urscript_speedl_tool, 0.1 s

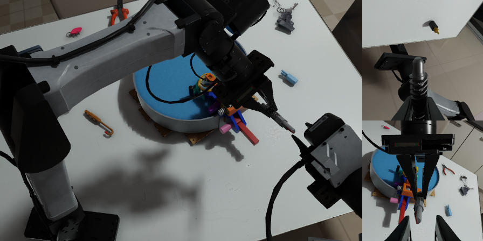R 153 449 205, -42 35 84, 74 -40 54, 24. L 118 511 291, 61 73 -31, 75 -41 52, 13. Camera 737, -6 88 47, 100 7 0

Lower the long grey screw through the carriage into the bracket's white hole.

speedl(in_tool([-0.007, 0.003, 0.004, 0.00, 0.00, 0.00]), a=5) # right
rq_move(194) # right
speedl(in_tool([0.000, 0.000, 0.000, -0.02, 0.03, 0.00]), a=5) # left
rq_move(254) # left
